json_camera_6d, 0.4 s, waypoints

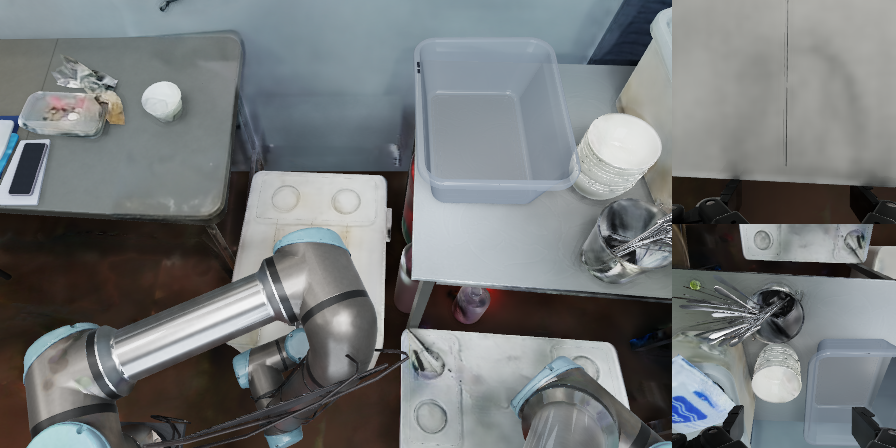R 497 -84 593, 8 -2 100, -100 -2 8, 88. L -100 361 1355, -8 31 95, 99 11 5, 87. Camera 1728, -5 -46 -89
{"right": {"position": [0.497, -0.084, 0.593], "rotation": [-0.020, 0.999, 0.026, -0.997, -0.022, 0.076], "gripper": 0.088}, "left": {"position": [-0.100, 0.361, 1.355], "rotation": [0.090, -0.943, 0.320, 0.993, 0.111, 0.049], "gripper": 0.087}}

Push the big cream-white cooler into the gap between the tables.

{"right": {"position": [0.497, -0.084, 0.593], "rotation": [-0.020, 0.999, 0.026, -0.997, -0.022, 0.076], "gripper": 0.088}, "left": {"position": [-0.096, 0.350, 1.357], "rotation": [0.089, -0.946, 0.311, 0.993, 0.108, 0.046], "gripper": 0.088}}
